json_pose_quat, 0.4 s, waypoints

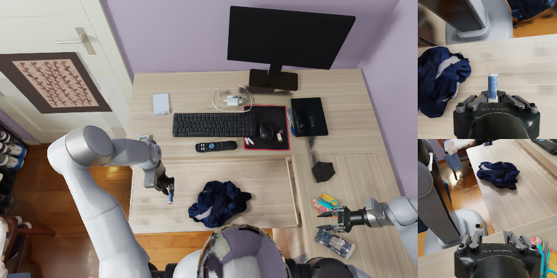R 209 -371 162, 8 68 -73, 95 -29 -16, 42. L 362 209 77, -22 -18 -96, 3 98 -19, 19. Camera -9 42 1314, 46 0 -89, -4 -100 -1
{"right": {"position": [0.209, -0.371, 0.162], "rotation": [0.274, -0.763, -0.531, -0.245], "gripper": 0.042}, "left": {"position": [0.362, 0.209, 0.077], "rotation": [0.109, -0.023, -0.990, 0.093], "gripper": 0.019}}

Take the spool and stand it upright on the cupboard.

{"right": {"position": [0.251, -0.310, 0.173], "rotation": [0.267, -0.712, -0.608, -0.227]}, "left": {"position": [0.371, 0.153, 0.095], "rotation": [0.133, 0.187, -0.962, 0.151], "gripper": 0.012}}
